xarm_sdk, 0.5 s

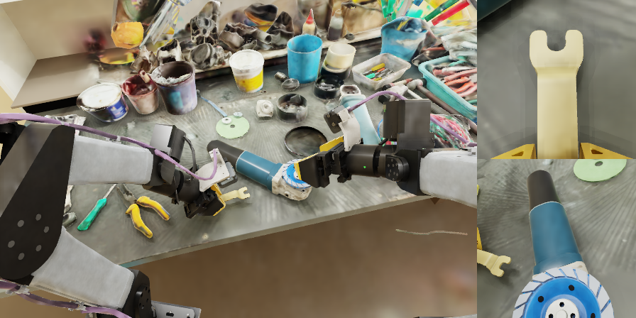R 326 -65 143, 41 79 -46, 78 -57 -28, 93. L 266 134 36, 29 -54 -79, -88 -47 0, 19. Camera -74 -5 588, 64 16 -75, 16 -98 -7
right.set_servo_cartesian([326.3, -64.6, 142.8, -148.9, -57.3, 27.0])
right.set_gripper_position(849)
left.set_servo_cartesian([266.1, 134.5, 36.3, 179.9, -37.8, -61.7])
left.set_gripper_position(169)

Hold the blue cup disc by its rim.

right.set_servo_cartesian([324.9, -65.8, 143.7, -152.6, -37.6, 9.8])
right.set_gripper_position(479)
left.set_servo_cartesian([258.4, 127.3, 16.9, 178.9, -40.7, -63.2])
left.set_gripper_position(0)
